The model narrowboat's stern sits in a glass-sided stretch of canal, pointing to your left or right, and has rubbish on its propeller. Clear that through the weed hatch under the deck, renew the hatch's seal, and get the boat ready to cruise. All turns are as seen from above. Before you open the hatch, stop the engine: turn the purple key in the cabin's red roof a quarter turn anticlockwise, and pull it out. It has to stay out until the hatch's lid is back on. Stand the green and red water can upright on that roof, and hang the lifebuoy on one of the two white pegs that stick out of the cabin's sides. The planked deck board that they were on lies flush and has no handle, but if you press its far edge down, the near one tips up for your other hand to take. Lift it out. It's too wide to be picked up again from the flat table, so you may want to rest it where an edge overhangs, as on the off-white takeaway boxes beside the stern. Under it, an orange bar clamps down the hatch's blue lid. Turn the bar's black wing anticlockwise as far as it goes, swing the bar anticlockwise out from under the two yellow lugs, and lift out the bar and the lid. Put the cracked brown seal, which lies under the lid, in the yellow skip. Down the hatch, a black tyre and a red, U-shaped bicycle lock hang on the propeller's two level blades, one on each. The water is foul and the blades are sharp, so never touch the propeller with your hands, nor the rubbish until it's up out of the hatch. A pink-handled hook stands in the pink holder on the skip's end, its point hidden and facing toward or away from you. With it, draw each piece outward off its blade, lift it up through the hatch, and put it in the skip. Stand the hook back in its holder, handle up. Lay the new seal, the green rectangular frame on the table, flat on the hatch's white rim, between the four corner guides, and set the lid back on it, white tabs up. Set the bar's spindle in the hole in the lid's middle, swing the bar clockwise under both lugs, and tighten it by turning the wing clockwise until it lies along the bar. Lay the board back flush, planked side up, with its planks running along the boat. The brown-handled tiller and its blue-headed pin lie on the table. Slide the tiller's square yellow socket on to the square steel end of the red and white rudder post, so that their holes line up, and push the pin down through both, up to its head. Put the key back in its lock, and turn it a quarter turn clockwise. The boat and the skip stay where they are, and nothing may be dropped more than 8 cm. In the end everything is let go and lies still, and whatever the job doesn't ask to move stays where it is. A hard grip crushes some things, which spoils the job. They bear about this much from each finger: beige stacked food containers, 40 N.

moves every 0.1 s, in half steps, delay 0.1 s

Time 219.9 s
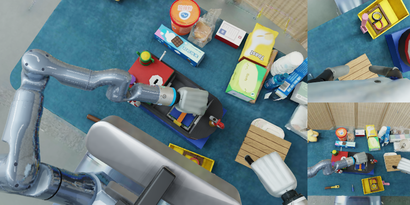C580 R577711233486598490444500583038e574616174 L529734285491598481597504474011e427661299

L503498498
L503498498
L503498498
L503498498
L503498498
L503498498
L503498498
L503498498
L503498498
L503498498
L503498498
L503498498
L503498498500492500493
L503498498500482500493
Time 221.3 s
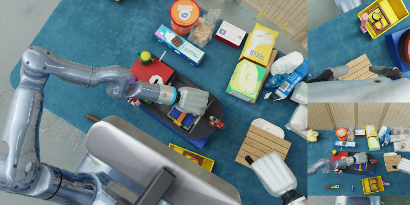C580 R577711233486598490444500583038e574616174 L529734284491598481597504475011e428661299

L503498498500478500493
L503500501498478501493
L503500501498478501493
L503500501501476502493
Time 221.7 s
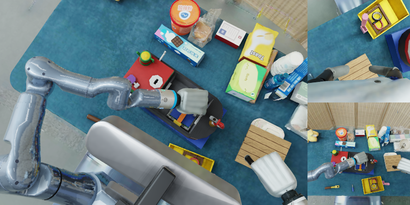C580 R577711233486598490444500583038e574616174 L530734284493598480599505491011e426671297

L501498502500494500493
L502498503502512499493
L502498503499516498493
L503498501499514498493
